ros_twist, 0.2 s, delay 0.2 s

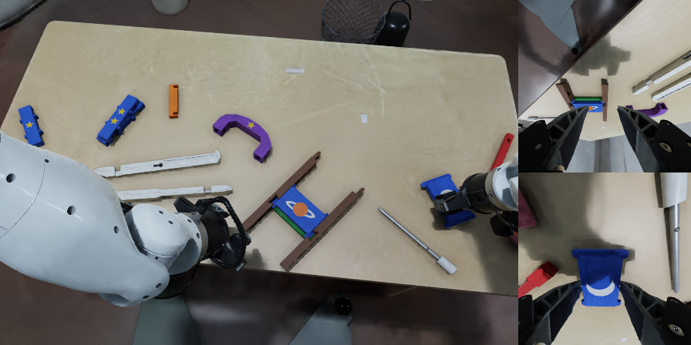R 511 -401 30, 22 12 -97, -49 87 0, 54. L 361 10 104, 44 -31 -84, 58 82 0, 43. Camera 181 -62 745, 41 7 -91, 17 -99 0

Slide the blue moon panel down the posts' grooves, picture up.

right_twist: {linear: {x: 0.077, y: 0.221, z: 0.001}, angular: {x: 0.03, y: -0.03, z: 0.49}}
right_gripper: {position: 0.013}
left_twist: {linear: {x: 0.068, y: -0.159, z: -0.124}, angular: {x: 0.05, y: 0.02, z: 0.04}}
left_gripper: {position: 0.045}
